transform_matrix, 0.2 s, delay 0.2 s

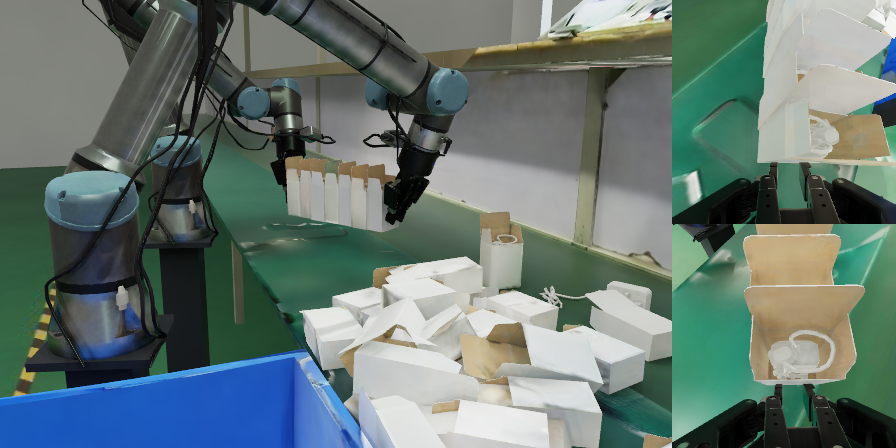R 492 123 85, -26 27 -93, 71 71 0, 26. L 274 342 84, 5 -50 -87, -66 -67 35, 26. Camera 274 -1121 364, 7 97 -23, 100 -7 0
right matrix: -0.658 0.705 -0.264 0.492 0.653 0.709 0.266 0.123 0.375 0.002 -0.927 0.085; gripper: 0.026
left matrix: 0.753 -0.657 0.049 0.274 -0.552 -0.670 -0.496 0.342 0.359 0.346 -0.867 0.084; gripper: 0.026

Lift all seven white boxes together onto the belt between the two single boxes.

right matrix: -0.478 0.855 -0.199 0.554 0.788 0.518 0.332 0.097 0.387 0.002 -0.922 0.085
left matrix: 0.588 -0.806 -0.070 0.401 -0.719 -0.481 -0.501 0.357 0.370 0.345 -0.863 0.085
